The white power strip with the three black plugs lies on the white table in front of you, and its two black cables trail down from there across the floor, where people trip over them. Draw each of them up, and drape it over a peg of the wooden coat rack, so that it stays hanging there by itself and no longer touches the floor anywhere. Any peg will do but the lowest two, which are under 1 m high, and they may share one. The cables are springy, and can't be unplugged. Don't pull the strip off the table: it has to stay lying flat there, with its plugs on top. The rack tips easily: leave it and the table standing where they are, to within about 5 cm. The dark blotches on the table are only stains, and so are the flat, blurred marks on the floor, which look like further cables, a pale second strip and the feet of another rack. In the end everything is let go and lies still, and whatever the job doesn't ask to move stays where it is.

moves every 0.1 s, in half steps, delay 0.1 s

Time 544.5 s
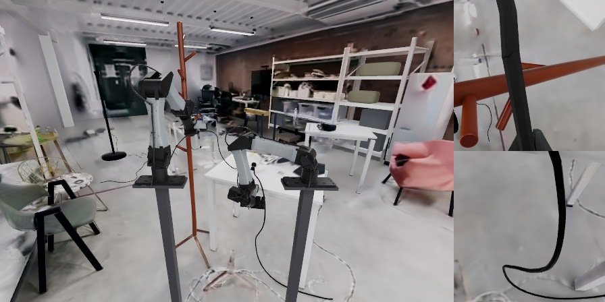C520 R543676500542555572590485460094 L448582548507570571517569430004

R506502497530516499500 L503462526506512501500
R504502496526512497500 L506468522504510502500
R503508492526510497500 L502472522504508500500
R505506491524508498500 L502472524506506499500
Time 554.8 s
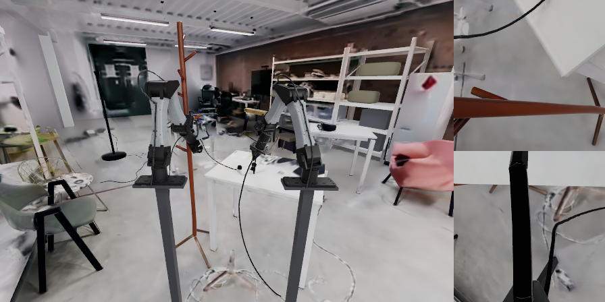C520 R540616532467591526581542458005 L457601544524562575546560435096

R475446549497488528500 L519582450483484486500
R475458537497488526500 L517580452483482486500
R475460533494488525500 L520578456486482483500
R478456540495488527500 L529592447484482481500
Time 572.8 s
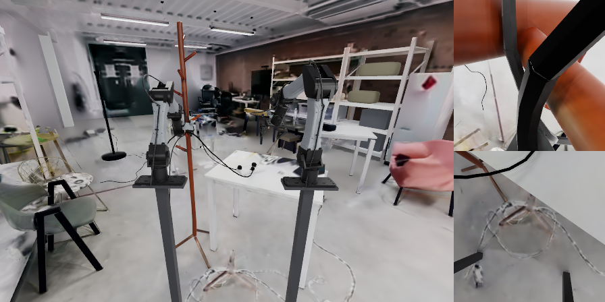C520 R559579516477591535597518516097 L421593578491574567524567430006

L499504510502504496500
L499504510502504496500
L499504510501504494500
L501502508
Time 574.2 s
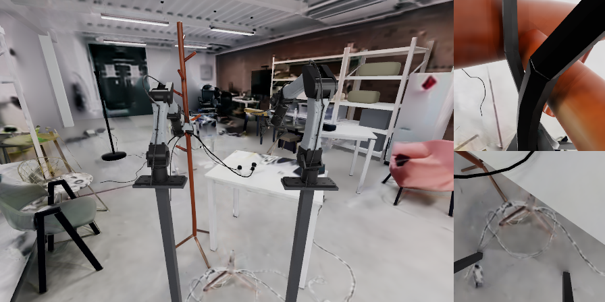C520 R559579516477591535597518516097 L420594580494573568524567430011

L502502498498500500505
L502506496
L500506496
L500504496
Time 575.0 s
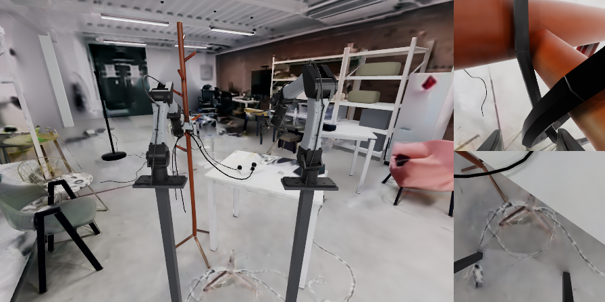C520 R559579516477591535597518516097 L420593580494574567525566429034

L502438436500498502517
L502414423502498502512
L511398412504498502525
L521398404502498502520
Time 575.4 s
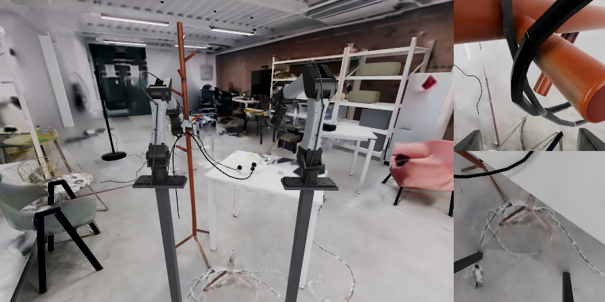C520 R559579516477591535597518516097 L421586572494575566525565428058

L528408397498498502529
L528414399498498502521
L518436420500494502515
L510454437500492502506
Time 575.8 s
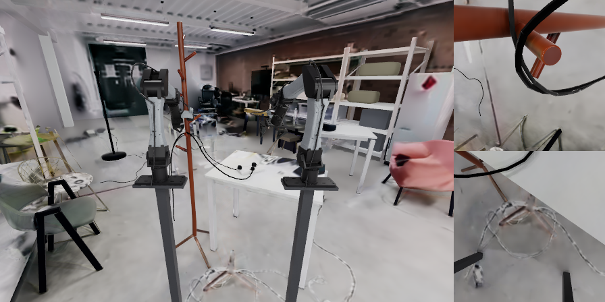C520 R559579516477591535597518516097 L426569558497576565523564427094

L500484458498492502500
L495502468496492502500
L493508475496492502500
L494508477496494502500
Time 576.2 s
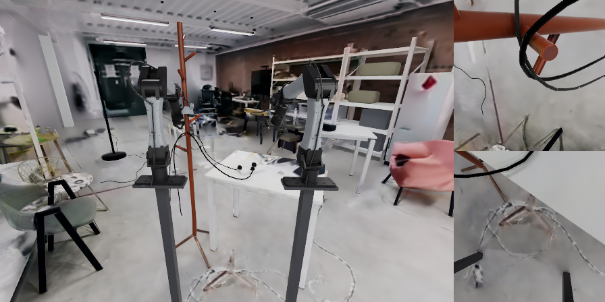C520 R559579516477591535597518516097 L428565554497575566523565427097

L494508477498494502500
L494506478498494502500
L494502484
L497496492
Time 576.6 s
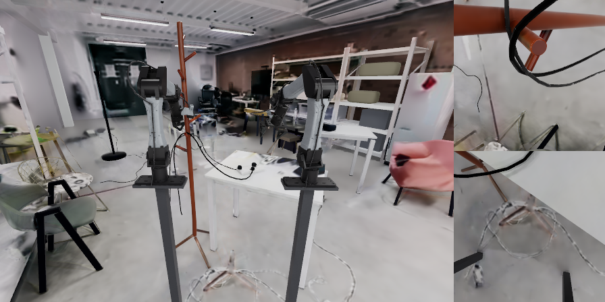C520 R559579516477591535597518516097 L427566552495576565524564427097

L497498494
hold
hold
hold
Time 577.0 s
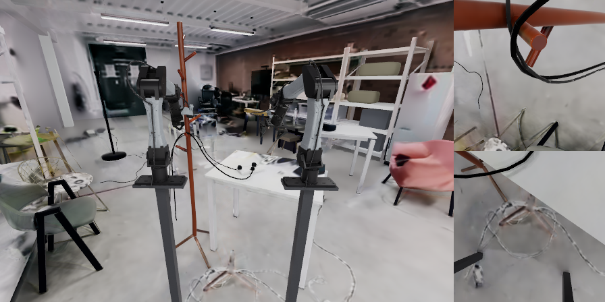C520 R559579516477591535597518516097 L427566551494576565525564427097

hold
hold
hold
hold
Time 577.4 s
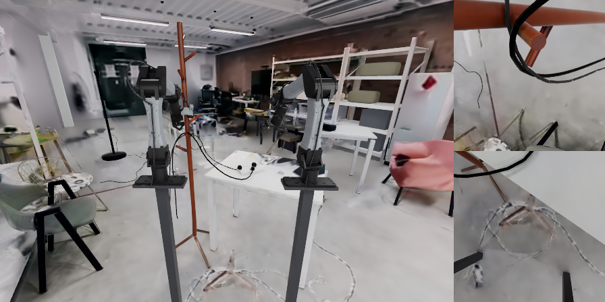C520 R559579516477591535597518516097 L427566551494576565525564427097

hold
hold
hold
hold
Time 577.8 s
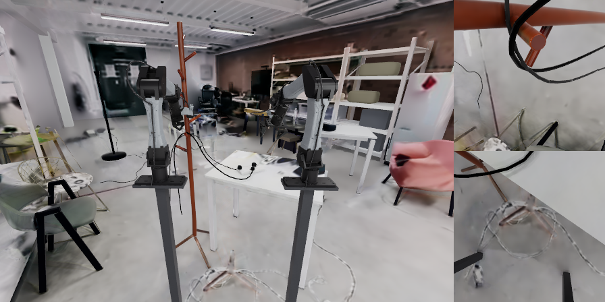C520 R559579516477591535597518516097 L427566551494576565525564427097

hold
hold
hold
hold
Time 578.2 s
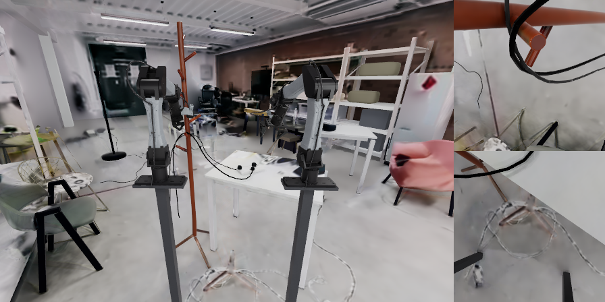C520 R559579516477591535597518516097 L427566551494576565525564427097

hold
hold
hold
hold
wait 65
done
